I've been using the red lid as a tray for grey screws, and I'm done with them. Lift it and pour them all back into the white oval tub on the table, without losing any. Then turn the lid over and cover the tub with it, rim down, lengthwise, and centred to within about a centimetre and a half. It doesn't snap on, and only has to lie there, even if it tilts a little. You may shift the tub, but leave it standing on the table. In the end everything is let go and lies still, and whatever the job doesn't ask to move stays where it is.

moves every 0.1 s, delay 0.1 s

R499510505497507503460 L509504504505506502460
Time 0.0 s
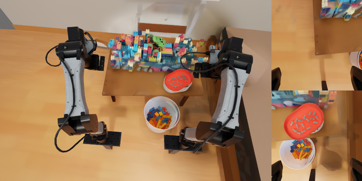C560 R587642362503588547600501492098 L449641371503587549600501492098

R499520511494513506460 L518507507511512503460
R498528515492519509460 L525508506514517505469
R499531516491523510467 L529505503516519506487
R499531515491525510478 L531504503516520506494
R499531515492526510494 L531506502515520507500
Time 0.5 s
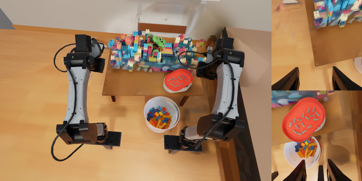C560 R586651366502593538597508477030 L456645376507578562597509478047

R498532515491526509500 L531507502515520507500
R497532514491526509500 L531507501516520507500
R497534515491526509500 L531506500516520508500
R498535514491526509500 L532506499516520508500
R497537514491526508500 L532507499516520508500
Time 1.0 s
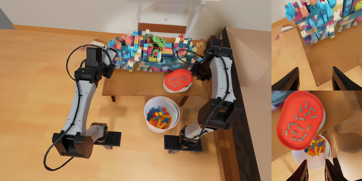C560 R585665372500597525584513448027 L468649379518564575587524458047

R496538513491526508500 L532508499516520508500
R495538511491524507500 L529507497514518508500
R495535509492521507500 L526505496512516507500
R495530508494518506500 L522503496511514506500
R495521506496513504500 L516500497509511504500
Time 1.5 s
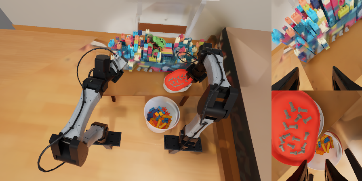C560 R584680376497599513565512425027 L479654380530551581574541446047

R495517504497509503500 L515500496507510503500
R495515503498507503500 L515499496507510502500
R495515502498505503500 L516499496507510502500
R495514501498504503500 L514498496506509502500
R495513502498504502500 L513498495506508501500
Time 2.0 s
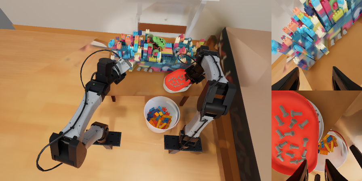C560 R584686377496599510557511419027 L483656381535546582567549444047

R496512502498503502500 L513497496506508501500
R496513502498503502500 L513498495505508501500
R496512502498503502500 L513497496505508501500
R496509501499502502500 L510497496504506500500
R496506501 L508496496503505500500
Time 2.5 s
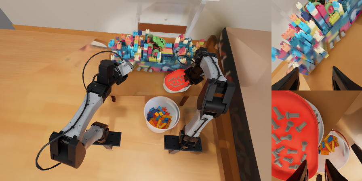C560 R584690378496600509554510417027 L485656381538543582562553443047

R496504501 L507496496502504499500
R496503501 L507495496502504499500
R496503501 L506495496502504499500
R496503500 L506495497502504499500
R497502500 L505496497502503499500
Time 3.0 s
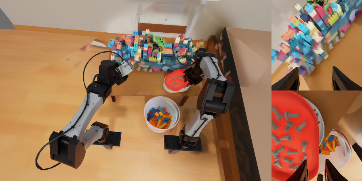C560 R583691378495599509553510416027 L486656380540542581561554442047

R499502500 L504498498
R500501500 L502499499
hold
hold
hold
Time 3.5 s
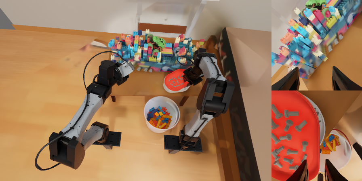C560 R583691378494599508553510416027 L488655380542541581560554441047

R501507500
R501513499501501500500
R502514498
R501512497
R502509499
R502508499
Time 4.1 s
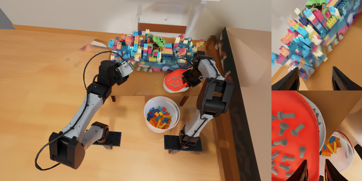C560 R583696378494599509553511416027 L488655380542541581560554441047

R502508499
R502508499
R502508499
R502506499
R502504499500501500495
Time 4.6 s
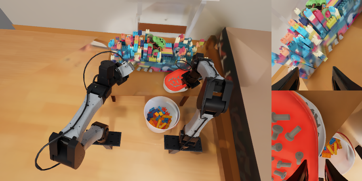C560 R583700378494599509553511416027 L488655380542541581560554441047

R502501499500501500495
R502500500
R502499500
R502499500
R502499500
R502499500500500500494
R501499500500500500494
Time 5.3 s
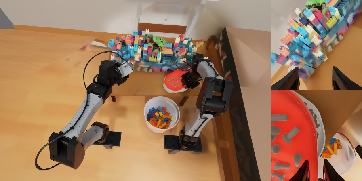C560 R583700377494599509553511416021 L488655380542541581560554441047

hold
hold
hold
hold
R501499500500500500483
R501499501500500500483
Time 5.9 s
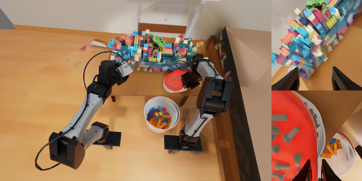C560 R583700377494599509553511416010 L488655380542541581560554441047

hold
hold
hold
hold
hold
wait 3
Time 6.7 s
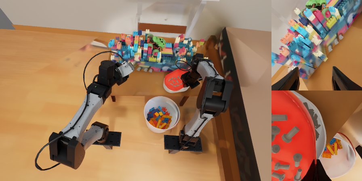C560 R582700378494599509553511416002 L488655380542541581560554441047

hold
R501497500 L509503499505506502500
R500495500 L519506499511511504500
R500492500 L527515495513516506500
R500490501 L531522492512519508500
R501487501 L532523491512520509500
R501485500502499499499 L532523490513520509500
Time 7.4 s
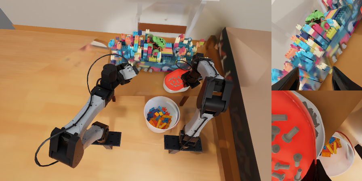C560 R582699377494599508553510416002 L495655382551527582551567446047

R501483499502498499499 L533523488514521509500
R501480499503497499499 L533524487514521509500
R502477498504496499499 L533525487514521509500
R502474497504496499499 L533525486514521510500
R502472495505495499499 L534527485514520510500
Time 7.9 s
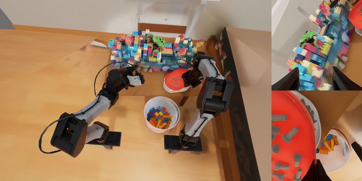C560 R583696375493600505554508416002 L507660381567513573533583454047

R501471496506494498499 L534526484515520509500
R501473494506494498499 L534528484515520509500
R501475492506493499499 L533529484515520509500
R502480490505494499499 L534530482516520509500
R501484490505494499499 L534531481516520509500
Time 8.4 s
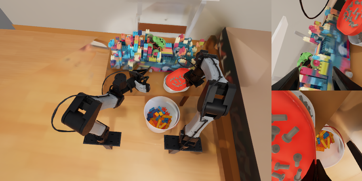C560 R584690372493600505558508419002 L520666380581504558517594471047

R499488492505495499499 L536533481516520509500
R498491493503496499499 L537532482517520509500
R497495493502498500499 L527520487512515506500
R497497493 L525513491512512504500
R497497493 L524509492511511502500
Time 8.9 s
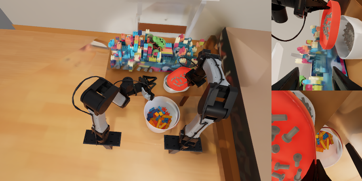C560 R584687372494600508561510421002 L533677376591503541503599487047

R497497492 L525514493509510503500
R498496495 L521514493507509503500
R499498497 L518510495506507501500
L515508497504505500500
L513508497502504501500
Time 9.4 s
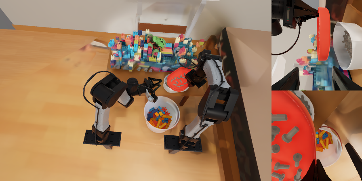C560 R584686370494599509562511422002 L540682375594501533500600497047

L511507497502504501500
L510505498502503500500
L510507499501503500500
L511507499501503501500
L509505499
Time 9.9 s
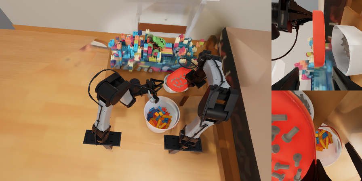C560 R584686370493599508562511422002 L544684375595501530499600499047

L506503499
L504503499
L503503499
L503502499
L503502499
L503502499
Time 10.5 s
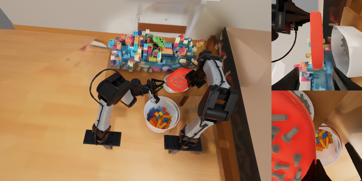C560 R584686370493599508562511422002 L545685375595501530499600500047

L502502498
L502502498
L501501498
hold
hold
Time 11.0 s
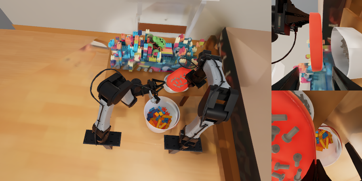C560 R584686370493599508562511422002 L546685375596501529498600500047

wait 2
L506500502
L511501503500501499500
L513500504
L511501504
L506499504
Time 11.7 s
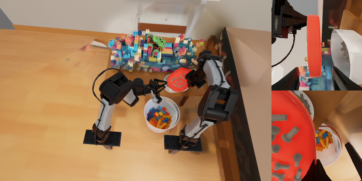C560 R584686370493599508562511422002 L549686375596501527499600500047

L505500504
L506500505
L508500505499498499500
L508499506
L505500506499497499500
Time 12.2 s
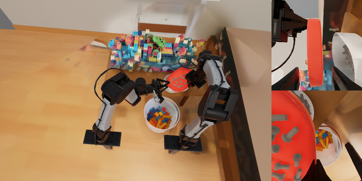C560 R584686370493599508562511422002 L553686375597501524499600501047

L502500506499497499492
L500500506498497499492
L499500506498497499500
L499499506499497499500
L499499505498497499500
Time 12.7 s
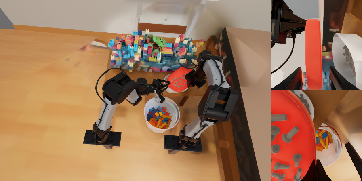C560 R584686370493599508562511422002 L554686375597500524499600501040

L499499505499497499500
L499499504499498499493
L499499502500499500493
hold
hold
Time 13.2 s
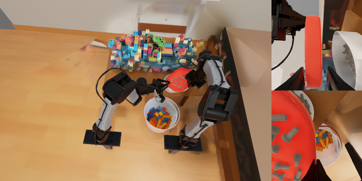C560 R584686370493599508562511422002 L554686376596500526500600500033

hold
hold
L499499500500500500468
L499499500500500500468
L499500500500500500485
L499500500500500500484
